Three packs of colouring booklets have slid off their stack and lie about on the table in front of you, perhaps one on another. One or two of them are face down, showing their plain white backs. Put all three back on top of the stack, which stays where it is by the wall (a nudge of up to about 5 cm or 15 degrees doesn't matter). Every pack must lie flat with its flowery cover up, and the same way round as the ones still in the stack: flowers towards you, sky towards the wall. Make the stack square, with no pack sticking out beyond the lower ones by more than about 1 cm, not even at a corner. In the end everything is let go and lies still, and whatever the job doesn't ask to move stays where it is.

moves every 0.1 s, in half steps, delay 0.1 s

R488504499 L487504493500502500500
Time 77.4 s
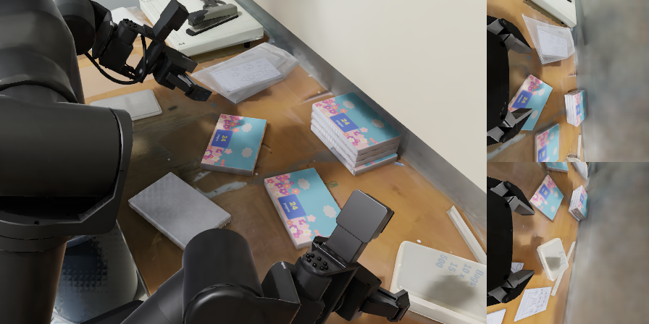C543 R542650352560558556568501427107e433640302 L477652474575561526532500405107e365642436

R474510499500498500500 L476508487500504500500
R447520496500494500500 L449522474500510500500
R427530492500492500500e404454468 L428530464502514500500e357406500
R406540490498490502500e385430460 L404544452500516504500e341366498
R398546483496490502500 L396548447500518504500
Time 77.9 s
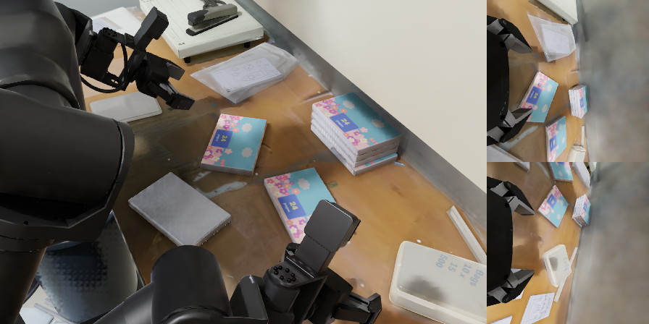C543 R528654352557557560572500431107e418631298 L465656467580557519523501403107e345626434

R392544486496490504500 L389546444499518508500
R388544488496490504500e403390462 L385542440497520512500
R386532491495490507500e424378452 L387528442498520516500
R382532487489488511500 L387522444496520521500
R382518491489488511500 L398512449498518518500
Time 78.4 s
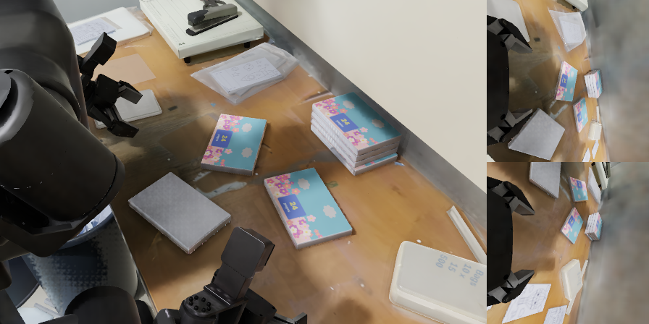C543 R502662349550560562579498438107e396606290 L439663453577564504504501400107e324591430

R384510491487488513500e464366466 L406510454498516516500
R394506492487490511500e485368457 L432508465497510512500
R399506493489488511500 L451506477499506510500e499440510
R425506496493492509500 L477502489e500468516
R451504497495496507500e519436470 L491502495
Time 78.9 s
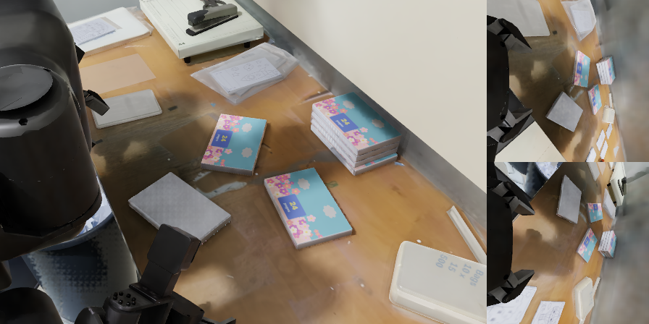C543 R477664347540570559584499445107e390580284 L424664445570571497495500400107e321571429

R478500500e523462469
R486500502
R498498502
hold
hold
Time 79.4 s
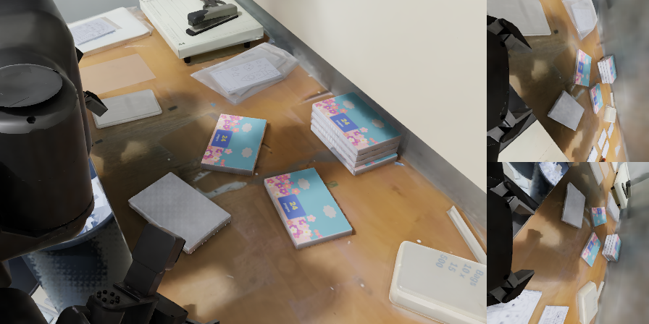C543 R475664346538571559584500446107e391574282 L424664445570571497495500400107e321572432

L509502489500506500500
L519504476500510498500
L545504451500520496500
L561508431500528496500
L579506417499538494500
L586508408497542494500
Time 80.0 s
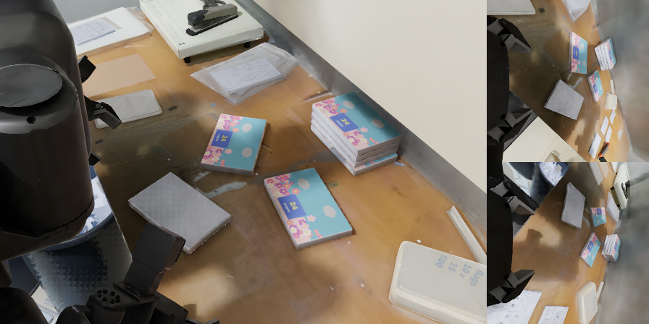C543 R475664347538571559584500446107e391574282 L434667432568571483475500403107e325586443

L594504405499546494500
L594504407500548496500
L598502409502550498500
L601504412504552498500
L605508410508558501500e717638554
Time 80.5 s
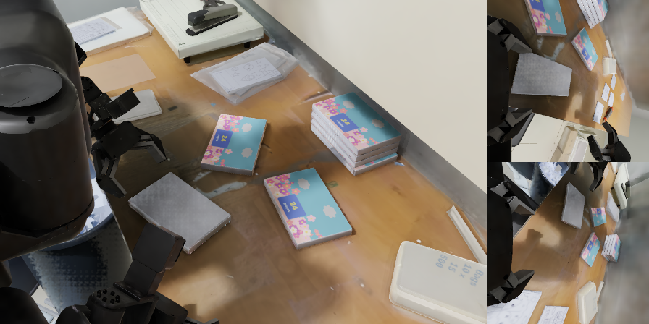C543 R475664347538571559584500446107e391574282 L454671409554571456439498421107e352621463

L609510411510562503500e749608547
L604508418515562504500e748570539
L597510431517558504500e735532528
L574504456514540500500
L546502479510522499500
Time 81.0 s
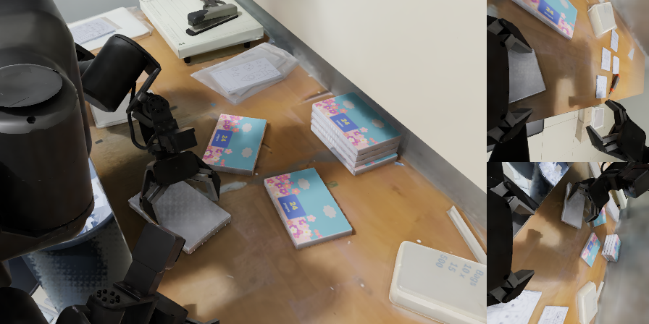C543 R475664347538571559584500446107e391574282 L475673392528578444411499454107e394638470

L517502490504510500500
L508500497
hold
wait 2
L505506489
L508510481
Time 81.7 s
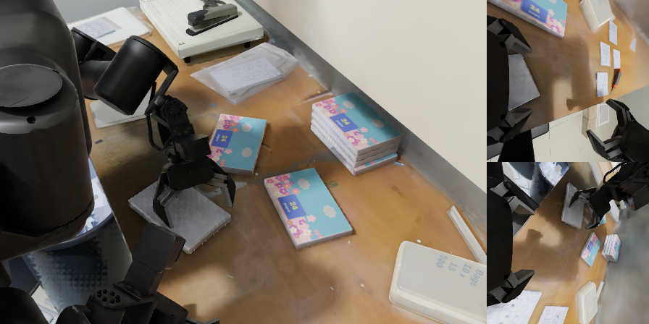C543 R475664347538571559584500446107e391574282 L477675389526579444409500458107e404638470

L511522473
L513532470
L504540483
L498540496
L489530523500492502500
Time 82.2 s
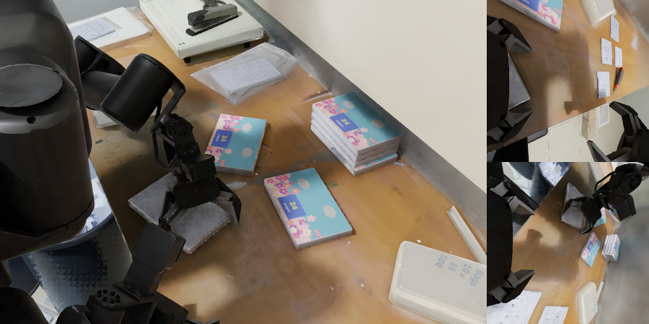C543 R475664347538571559584500446107e391574282 L479682385526579444409501458107e403640467

L482518540500484502500
L476508557500472502500
L471504566500462502500
L464504572498458502500
L462502573498458502500
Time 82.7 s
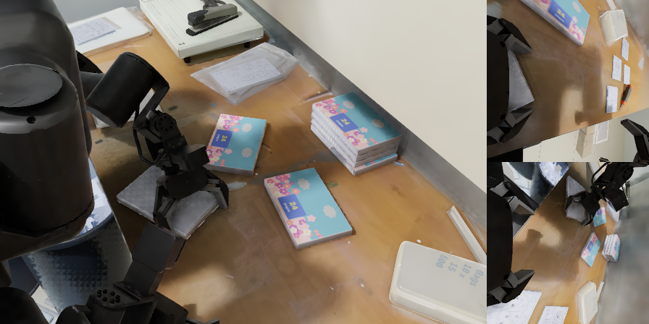C543 R475664347538571559584500446107e391574282 L474684402542579455426501433107e383638466

L460502577498458502500
L458502575498458502500
L456504575500458502500
L456504573500460502500
L454504574498460502500
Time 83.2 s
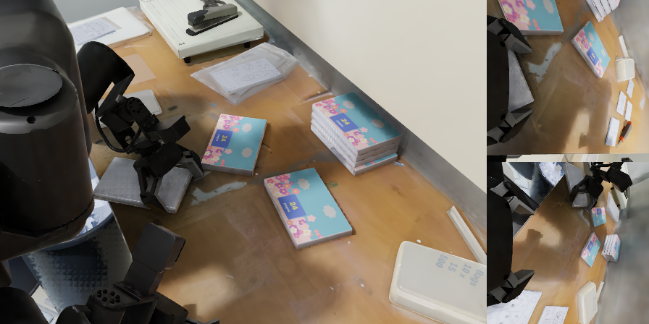C543 R475664347538571559584500446107e391574282 L466684419555578471451501413107e361634459

L454504574498460502500
L450504574498462504500
L450504572498462502500
L450502572500462502500
L445504570500464502500
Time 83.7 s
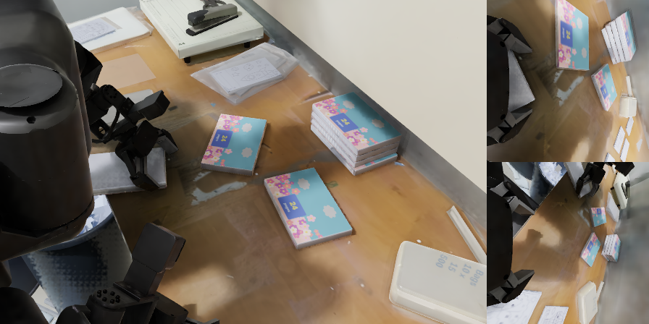C543 R475664347538571559584500446107e391574282 L455684437561579490483500401107e343624445

L449502568500464502500
L447504564500466502500
L452502560500468502500e470464451
L450504558500470502500e477466458
L457502551500476502500
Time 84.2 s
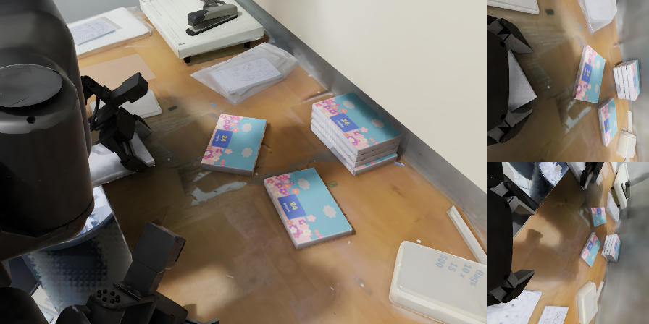C543 R475664347538571559584500446107e391574282 L444684453562578507512500401107e334616430

L459504545500478502500
L472494533502482502500
L478490523500488502500
L489474511504500500500e482474520
L491462505508508499500e474460537
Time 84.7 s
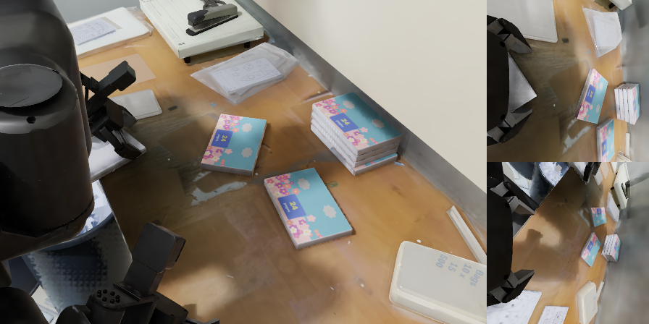C543 R475664347538571559584500446107e391574282 L438681460560578515524501403107e330608425

L478456498517528494500
L461456496527542491500
L432474489537554492500
L420482487543564491500
L408488484547566491500
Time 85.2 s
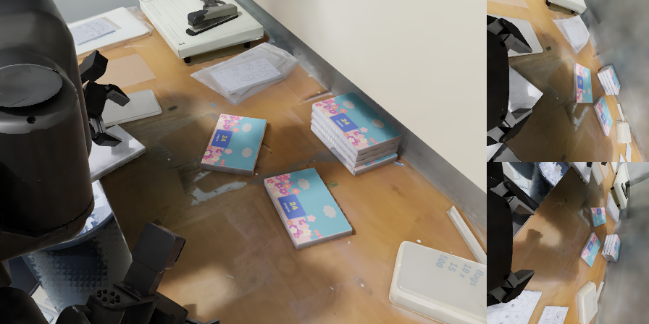C543 R475664347538571559584500446107e391574282 L430670460574566509486529405107e322586435

L408486488549564487500
L409488492551560484500
L413486496552560480500
L417486495552558478500
L419488497554556476500
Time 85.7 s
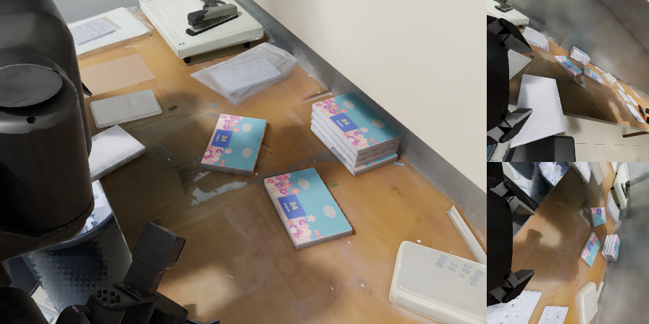C543 R475664347538571559584500446107e391574282 L409664456586550491453573450107e321572440

L430498500553548466500
L440506503550544458500
L462532502543534449500
L480552502536528440500
L498568498525524437500
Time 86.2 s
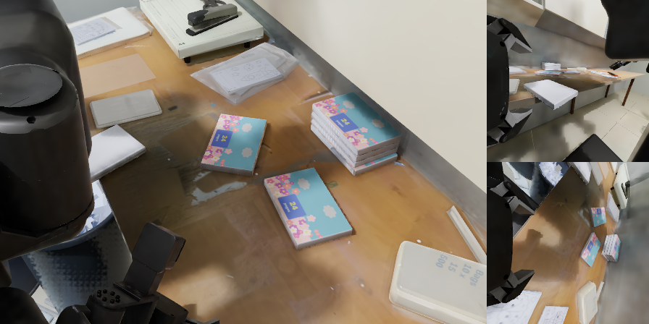C543 R475664347538571559584500446107e391574282 L395670454594514470487599504107e322583438

L508574499519520437500
L500500500500500500500
L500500500500500500500
L508498499499498506500
L502492498
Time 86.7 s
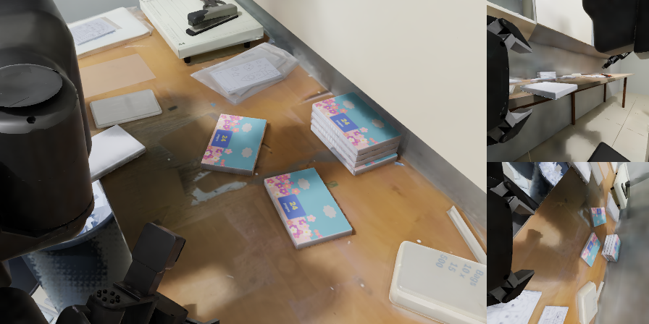C543 R475664347538571559584500446107e391574282 L396670454594513469488599505107e323591440

hold
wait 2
L500504500502500498500
L502508498504500496500
L504520498507500489500
L506526495510500485500
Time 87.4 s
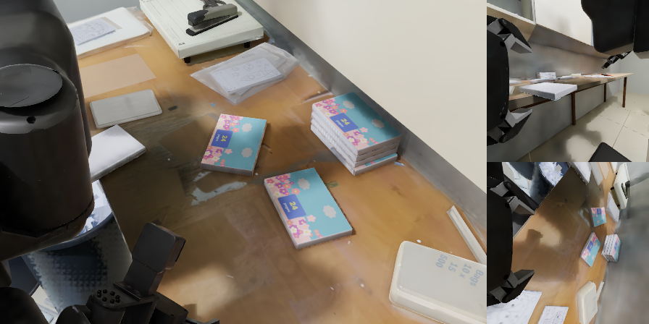C543 R475664347538571559584500446107e391574282 L396671453595510469492599508107e324593439

L507534493512500481500
L507536493514500478500
L507536493512498481500
L507532493510498483500
L508524495509500489500e513528509
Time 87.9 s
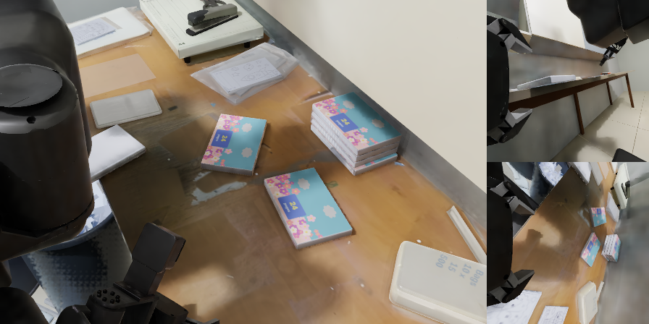C543 R475664347538571559584500446107e391574282 L397679451595498470508598519107e327603437

L506516497507500491500e510516515
L502508500
L502504500
hold
hold
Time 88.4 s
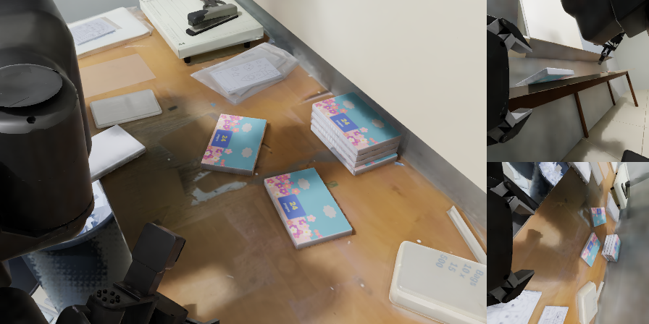C543 R475664347538571559584500446107e392574281 L397682451595495470512597522107e329606439

hold
L520494496485500510460
L535490490468502518460
Re531484468 L535486488470504515460
Re538480460 L527490491477502513460
R494502499 L513494492487500508460
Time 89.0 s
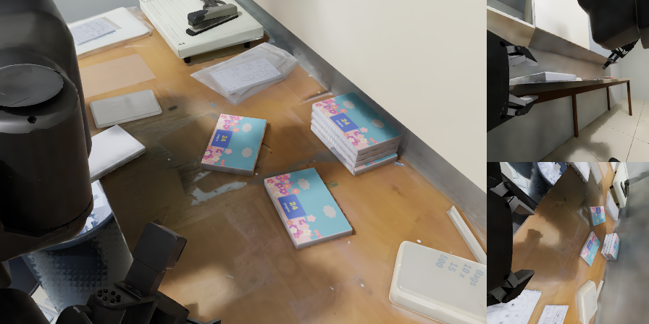C543 R475664347538571559584500446107e394573279 L404680450595500470501600501055e328604442

L502496496496502502460e497490512
L498500498500502502461e499492512
L498500498500500502474
L498492498498500500483
L498484498500500500483
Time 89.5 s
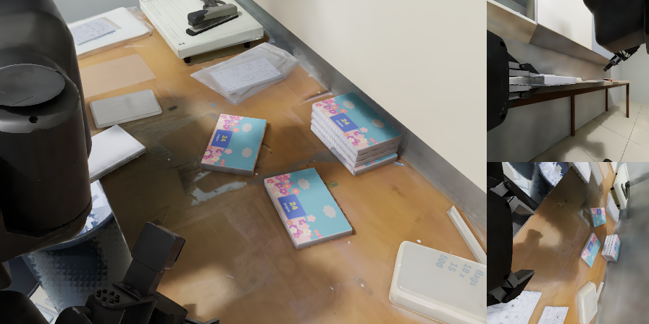C543 R475664347538571559584500446107e396572277 L405679449595501470499600500018e327602444

Re522490479 L504462500500500500483
Re526490477 L506446501
L523436491491504505490
L542432481481508512490
R506492515504492498500 L568436464468516520490e502460554
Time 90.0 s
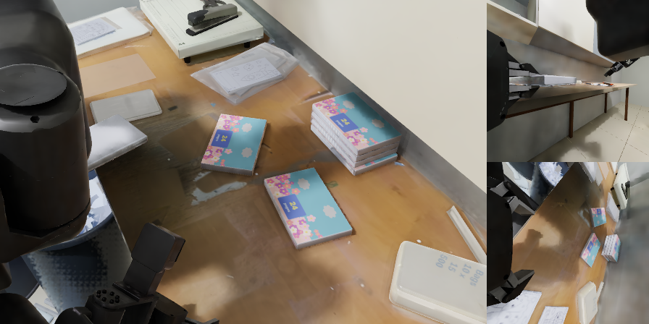C543 R475664347537571560585500447107e402573272 L412665447594504467492599490018e327594449

R511484529506484497500e539512470 L585446452459520527490e514478575
R523466558511468495500e565536452 L596452443455522531490
R531454581515452492500 L602456440452524536490
R541444600519442492500 L606456442450526538490
R546438610523438491500 L606458444452526540490
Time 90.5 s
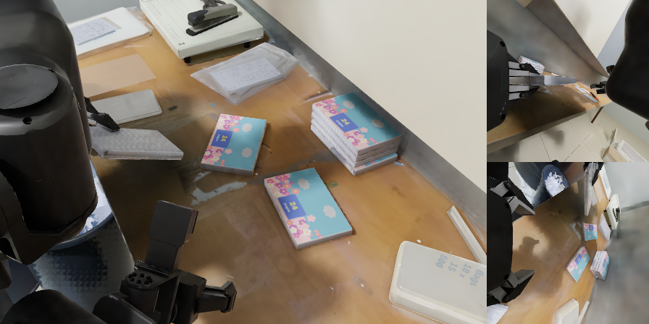C543 R479656362516563576597504476107e420582266 L435655436585514449460581457018e335592469

R551434615525436491500 L607460448455526545490
R553440611523436493500 L607458450455526549490
R549444611522438496500 L600462459465524546490
R533468565511464495500 L559478471481520530490
R524476552510472497500 L568472480479516532490e519570486
